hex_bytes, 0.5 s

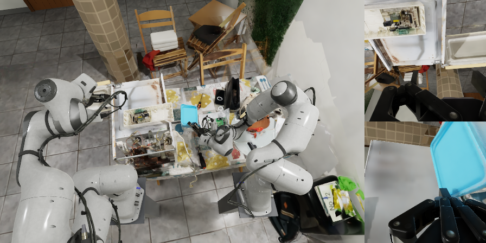R 30 1173 609, -65 28 70, 27 95 -14, 0. L -400 737 507, 0 87 49, -100 3 -6, 88. Camera 1330, -2 88 47, 100 2 0

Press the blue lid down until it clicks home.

8B57CA88A60855C66EFFF800800800800800800000
